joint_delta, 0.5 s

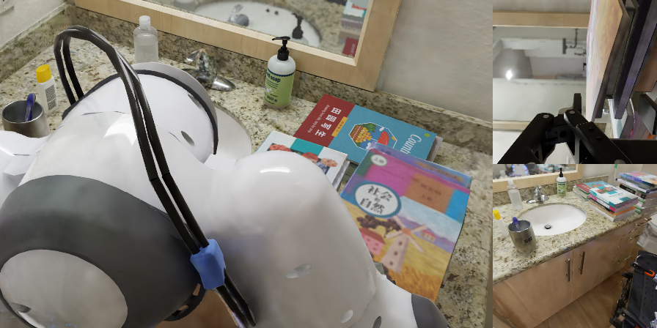R joints -82 19 -23 -135 87 81 115, 485 158 174, 13 99 0, 1 0 -100, 60. Camera 210 -266 813, 13 72 -68, 99 -10 8

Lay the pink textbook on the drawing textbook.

R511488507497507509516501
